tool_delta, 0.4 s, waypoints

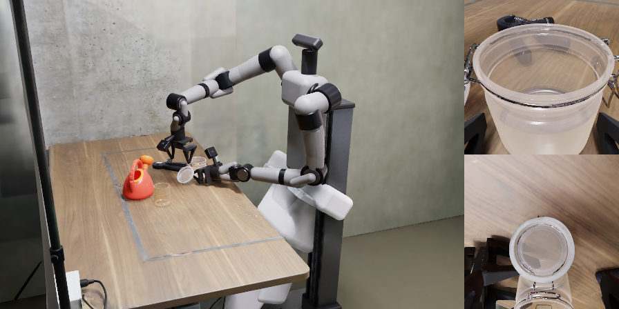R -212 724 1936, 5 100 6, -81 1 58, 89. L -134 813 2008, -69 24 68, 70 0 71, 84. Camera 839, 0 34 94, 100 0 0

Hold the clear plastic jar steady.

R500500500500500500501 L505501503499501500482
